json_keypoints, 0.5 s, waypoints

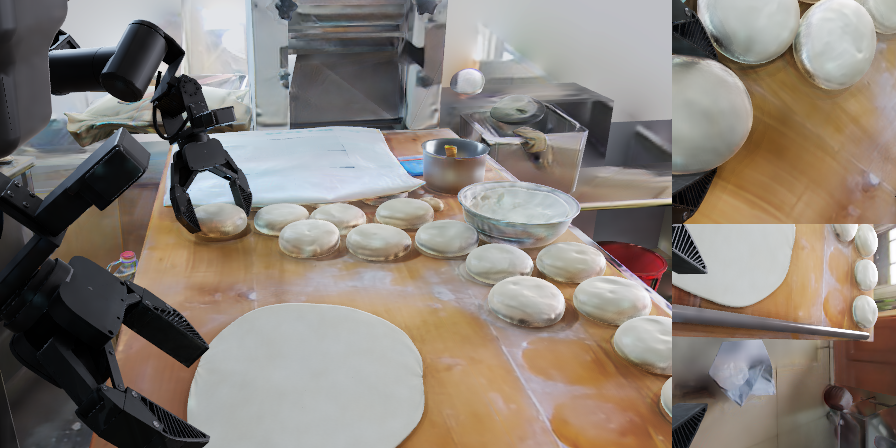R 311 -449 147, 69 10 -71, 14 -99 -1, 108. L 227 212 10, 29 -36 -89, -76 -65 1, 96. Camera 389 -865 487, 3 92 -40, 100 -3 0
{"right": {"points": [227.6, -461.0, 232.7, 301.5, -385.3, 147.3, 319.6, -512.0, 146.5]}, "left": {"points": [191.9, 254.6, 116.6, 182.8, 174.4, 10.7, 270.9, 249.1, 9.6]}}

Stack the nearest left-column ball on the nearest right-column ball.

{"right": {"points": [160.5, -482.4, 246.5, 236.9, -407.2, 162.9, 254.8, -533.6, 163.0]}, "left": {"points": [192.3, 254.7, 148.0, 186.1, 175.4, 42.1, 271.6, 247.9, 42.1]}}
